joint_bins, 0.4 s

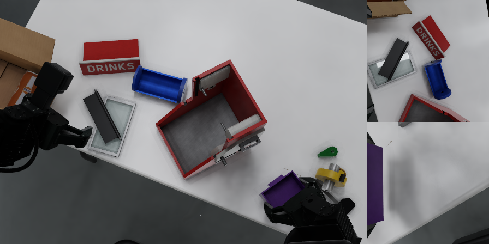R joints -9 -18 30 -98 -154 -53 -52, 402 -104 44, 25 42 -87, -87 50 0, 92. L joints 18 41 28 -132 67 83 16, 334 374 220, 49 -8 -87, -16 -99 0, 107. Camera 217 66 1075, 23 11 -97, 42 -91 0

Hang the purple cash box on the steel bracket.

136 152 138 112 140 97 145 194 128 128 128 128 128 128 128 255
